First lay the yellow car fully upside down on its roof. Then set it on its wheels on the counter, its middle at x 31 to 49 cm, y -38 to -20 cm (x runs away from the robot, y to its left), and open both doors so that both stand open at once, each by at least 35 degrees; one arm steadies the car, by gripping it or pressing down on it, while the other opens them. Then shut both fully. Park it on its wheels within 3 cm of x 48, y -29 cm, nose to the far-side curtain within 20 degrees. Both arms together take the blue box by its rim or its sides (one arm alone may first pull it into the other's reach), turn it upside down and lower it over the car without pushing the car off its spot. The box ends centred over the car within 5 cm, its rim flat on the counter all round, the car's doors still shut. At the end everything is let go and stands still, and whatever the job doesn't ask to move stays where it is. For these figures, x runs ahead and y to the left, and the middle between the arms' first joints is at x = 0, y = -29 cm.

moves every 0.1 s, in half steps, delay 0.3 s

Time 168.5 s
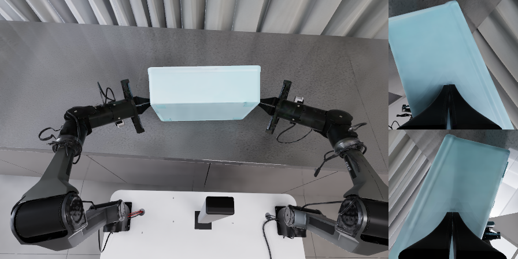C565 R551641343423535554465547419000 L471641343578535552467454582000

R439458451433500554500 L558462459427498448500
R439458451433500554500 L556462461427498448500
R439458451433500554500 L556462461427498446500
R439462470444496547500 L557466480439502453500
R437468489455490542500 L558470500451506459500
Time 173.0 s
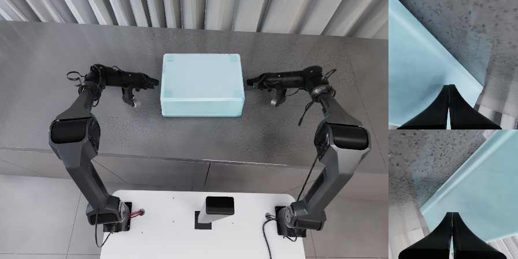C565 R556665381432560541430461441000 L465666381569561539430541558000

R503498503 L497498505
hold
hold
hold
hold
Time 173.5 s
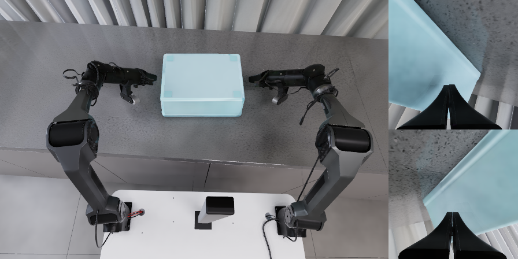C565 R557663382433560544428463441000 L464663383567561542428539558000

R519482487500500500520 L480482486500500500520
R539464474500500500520 L460464473500500500520
R556450459500500500540 L442450459500500500540
R559446448496498501540 L436448450496502501540
R537470460494496501526 L459472461494504499526
R514492474495496503506 L484494475494504499507
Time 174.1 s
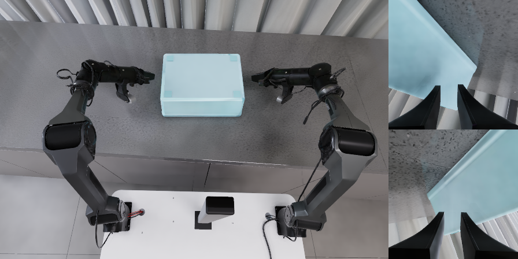C565 R563657380434559547427466441033 L458657381566559545427537558033

R499506488495496503500 L499506488496502499500
R494508493495498503500 L504506493
R492508494495498503500 L504508493
R494508493 L505510495494502499500
R495508495 L505510495496502499500
